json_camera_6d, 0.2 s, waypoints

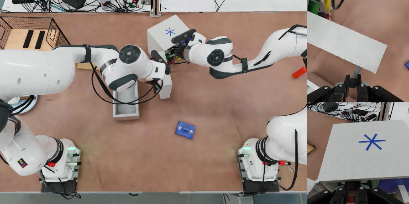R 105 -293 1014, -40 -35 84, 85 -49 20, 17. L 6 -96 927, 25 17 95, 57 77 -29, 18. Camera 1044, 0 -34 -94
{"right": {"position": [0.105, -0.293, 1.014], "rotation": [-0.347, -0.794, -0.499, 0.847, -0.493, 0.196], "gripper": 0.017}, "left": {"position": [0.006, -0.096, 0.927], "rotation": [0.782, -0.617, -0.089, 0.573, 0.767, -0.288], "gripper": 0.018}}

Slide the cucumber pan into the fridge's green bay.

{"right": {"position": [0.102, -0.291, 1.027], "rotation": [-0.375, -0.792, -0.482, 0.834, -0.515, 0.198], "gripper": 0.000}, "left": {"position": [0.005, -0.098, 0.927], "rotation": [0.781, -0.618, -0.092, 0.574, 0.768, -0.284], "gripper": 0.000}}
